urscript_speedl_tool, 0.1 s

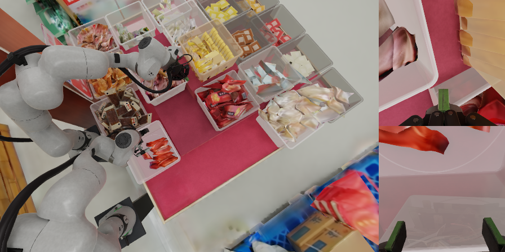R -342 1028 163, -13 97 22, -86 0 -51, 91. L -30 893 488, 50 87 -3, 81 -46 36, 0. Camera 1072, -2 98 21, 100 2 0

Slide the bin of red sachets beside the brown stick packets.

speedl(in_tool([0.108, 0.015, -0.081, -0.03, 0.03, -0.08]), a=5) # right
rq_move(0) # right
speedl(in_tool([0.000, 0.000, 0.000, 0.00, 0.00, 0.00]), a=5) # left
rq_move(255) # left
